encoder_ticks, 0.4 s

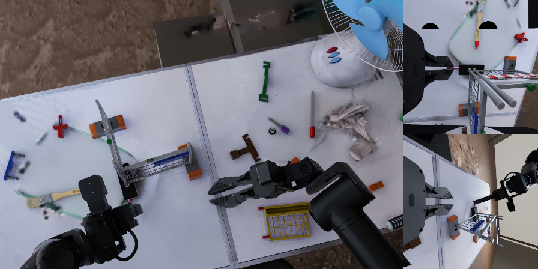R joints 13 -24 6 -104 7 7 70, 338 -81 50, 13 83 -55, 99 -16 -2, 16. L joints -39 56 -70 -114 116 23 57, 377 131 24, 26 -17 -95, -1 -99 17, 6. Camera 150 21 1112, 32 -11 -94, -33 -94 0
2195,1778,2116,867,2128,2129,2845,16,1609,2685,1246,756,3373,2313,2692,6

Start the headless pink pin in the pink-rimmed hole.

2195,1778,2116,867,2128,2129,2845,16,1584,2667,1250,795,3396,2344,2691,18
